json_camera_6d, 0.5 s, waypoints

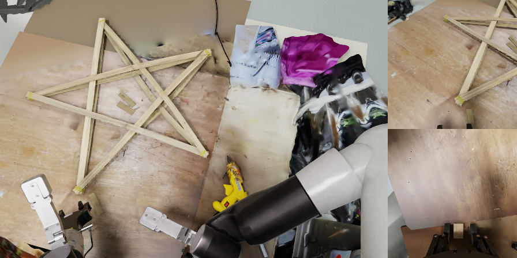R -9 287 930, -20 25 95, 46 -83 32, 34. L -287 194 877, -27 -24 93, 90 -41 15, 40. Camera 987, 0 -36 -93
{"right": {"position": [-0.009, 0.287, 0.930], "rotation": [-0.866, -0.497, -0.055, 0.457, -0.831, 0.318], "gripper": 0.034}, "left": {"position": [-0.287, 0.194, 0.877], "rotation": [-0.350, -0.880, -0.322, 0.897, -0.413, 0.154], "gripper": 0.040}}

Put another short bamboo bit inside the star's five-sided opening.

{"right": {"position": [-0.010, 0.290, 0.937], "rotation": [-0.865, -0.498, -0.055, 0.457, -0.830, 0.319], "gripper": 0.034}, "left": {"position": [-0.286, 0.194, 0.877], "rotation": [-0.350, -0.880, -0.321, 0.897, -0.414, 0.155], "gripper": 0.040}}
